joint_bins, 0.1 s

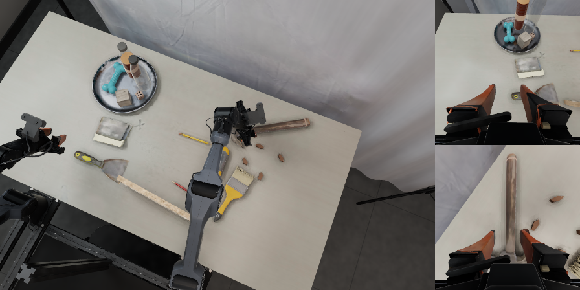R joints 2 146 -128 -23 64 76, 568 -288 57, 33 -33 -88, -83 -54 -11, 51. L joints 0 54 -31 -4 37 5, 240 295 163, 61 -1 -80, -1 -100 1, 50. Camera 117 -346 1242, 27 12 -96, 40 -92 0

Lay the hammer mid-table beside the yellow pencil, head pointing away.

127 130 129 127 125 130 127 128 128 128 128 128 128 127
